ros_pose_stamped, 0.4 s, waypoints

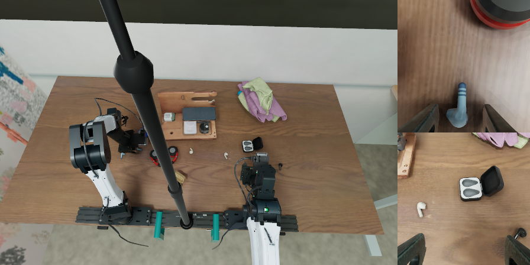R 194 -255 147, 83 -3 -56, -3 -100 2, 63. L 309 262 17, 2 -33 -94, -100 -5 0, 36. Camera -152 -36 1001, 49 0 -87, 3 -100 1
right_pose: {position: {x: 0.1942, y: -0.2550, z: 0.1472}, orientation: {x: 0.882, y: -0.008, z: 0.470, w: 0.013}}
right_gripper: {position: 0.0626}
left_pose: {position: {x: 0.3089, y: 0.2618, z: 0.0169}, orientation: {x: 0.715, y: -0.678, z: 0.123, w: 0.116}}
left_gripper: {position: 0.0361}

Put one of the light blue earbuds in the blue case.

right_pose: {position: {x: 0.1940, y: -0.2550, z: 0.1471}, orientation: {x: 0.882, y: -0.007, z: 0.471, w: 0.013}}
right_gripper: {position: 0.0628}
left_pose: {position: {x: 0.3099, y: 0.2620, z: 0.0168}, orientation: {x: 0.716, y: -0.677, z: 0.124, w: 0.115}}
left_gripper: {position: 0.0252}
